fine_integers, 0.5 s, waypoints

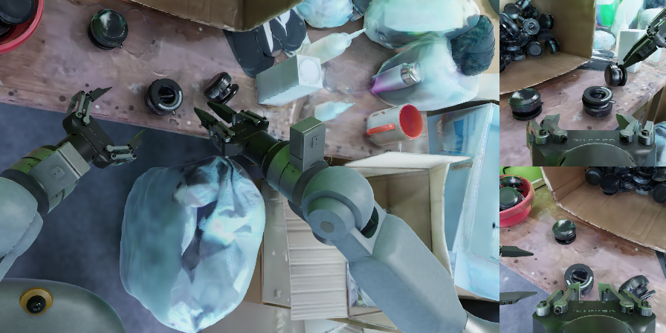R 507 -119 110, 53 36 -76, 56 -83 0, 26. L 488 -4 59, 68 -60 -42, -66 -75 -1, 83. Camera 255 240 858, 19 -51 -84, 8 -84 53
50682,-11929,11039,-26557,-8055,-9682,2594,48831,-385,5882,22161,-8450,14249,8333

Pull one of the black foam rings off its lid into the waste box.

50908,-12004,10895,-26615,-8058,-9684,2585,49523,-3440,4320,21793,-9109,13648,8290
